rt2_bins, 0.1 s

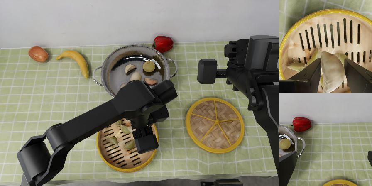R 354 -296 289, 76 0 -65, 0 -100 0, 86. L 217 -46 126, -1 0 -100, -97 -26 1, 27. Camera 26 -47 806, 42 0 -91, -2 -100 -1

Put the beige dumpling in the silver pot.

0 128 128 128 128 128 128 0 140 128 130 124 127 137 187
